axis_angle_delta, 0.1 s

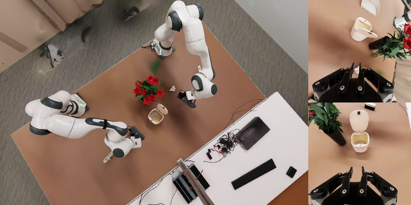R 522 -154 225, -10 38 -92, 98 17 -4, 37. L 489 293 229, -29 -39 -88, -84 -34 43, 21. Camera 542 -7 1472, -11 8 -99, 58 81 0

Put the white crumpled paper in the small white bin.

right gripper: 3.6
left position: -3.0 2.7 -1.9; rotation: 0.67 -0.74 0.10 6.6; gripper: 3.0
